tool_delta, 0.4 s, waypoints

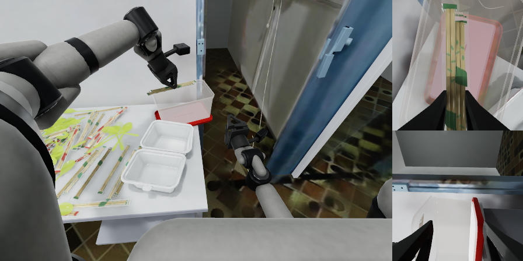R 126 469 500, -23 -6 97, -1 100 6, 52. L -87 343 567, 32 92 24, 55 3 -84, 19. Base. Camera 510, -1 72 70, 100 1 0

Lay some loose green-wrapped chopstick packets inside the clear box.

R500500500500500500501 L520500504498497504481
